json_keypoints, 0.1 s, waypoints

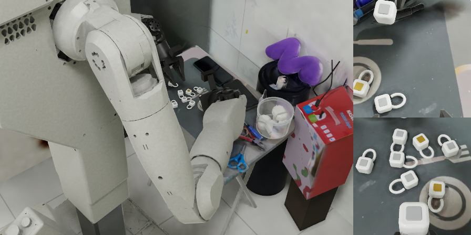R 458 -58 99, 23 72 -66, 95 -31 0, 19. L 454 74 108, -12 -80 -59, -99 13 3, 40. Base. Head 0 63. Camera -492 -886 1381, 47 48 -74, 72 -70 0
{"right": {"points": [429.3, -143.7, 177.2, 439.2, -51.5, 98.6, 475.8, -63.6, 98.5]}, "left": {"points": [468.6, 170.3, 178.9, 424.8, 78.1, 109.1, 484.0, 70.5, 107.5]}, "base": [0.0, 0.0, 0.000], "head": [0.000, 1.104]}

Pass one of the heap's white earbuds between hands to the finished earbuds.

{"right": {"points": [459.5, -155.2, 181.7, 471.1, -67.1, 99.3, 503.7, -78.0, 99.4]}, "left": {"points": [461.1, 190.2, 184.9, 426.9, 98.4, 109.2, 487.4, 97.9, 106.7]}, "base": [0.0, 0.1, 0.001]}
